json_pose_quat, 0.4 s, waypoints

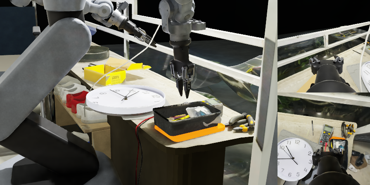R 355 -206 88, 12 3 -99, 29 -96 1, 30. L 424 324 170, 79 -23 -57, -29 -96 -1, 90. Camera -113 -1312 444, 26 92 -28, 96 -27 0
{"right": {"position": [0.355, -0.206, 0.088], "rotation": [0.006, -0.987, -0.148, -0.063], "gripper": 0.030}, "left": {"position": [0.424, 0.324, 0.170], "rotation": [0.065, 0.876, -0.131, 0.460], "gripper": 0.090}}

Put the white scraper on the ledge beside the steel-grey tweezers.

{"right": {"position": [0.259, -0.326, 0.086], "rotation": [0.005, -0.990, -0.127, -0.069]}}
